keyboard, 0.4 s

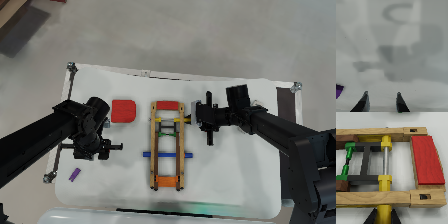R 71 743 139, -83 56 2, 3 0 100, 14. L -218 715 16, -4 94 -35, 100 4 -2, 26. Camera 759, 0 98 22, 100 0 0

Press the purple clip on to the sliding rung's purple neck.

R> x14 L> a52 r1 s25 k2 e24 l1
